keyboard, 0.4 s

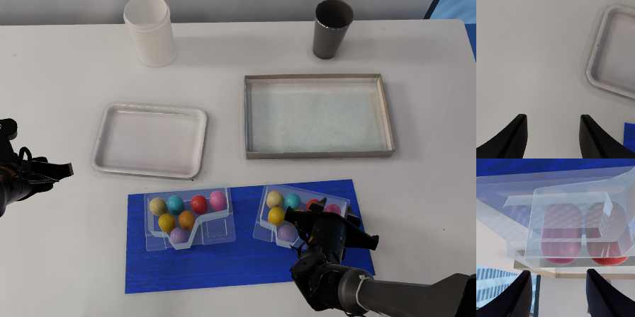R 177 780 254, 32 64 70, -93 6 36, 40. L -360 668 285, -15 85 51, 98 4 22, 39. Camera 855, -1 91 42, 100 1 0

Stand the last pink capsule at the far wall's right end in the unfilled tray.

R> d10 r23 w1 i3 e6 j9 x1 L> x1
